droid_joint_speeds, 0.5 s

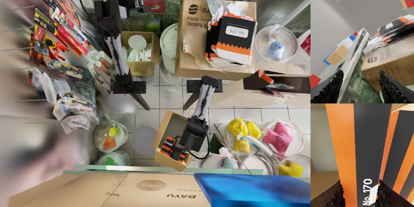R joints 158 163 83 -6 -2 -89, -365 -80 -270, -8 2 -100, -91 40 8, 39. L joints 2 123 71 45 84 47, 455 73 179, 12 -99 -1, -76 -9 -64, 61. Camera -259 4 850, 18 7 -98, 1 -100 -7

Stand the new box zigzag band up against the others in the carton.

[0.00, 0.11, 0.07, 0.04, 0.00, 0.00, 0.63, 0.00, 0.00, 0.00, 0.00, 0.00, 0.00, 0.34]
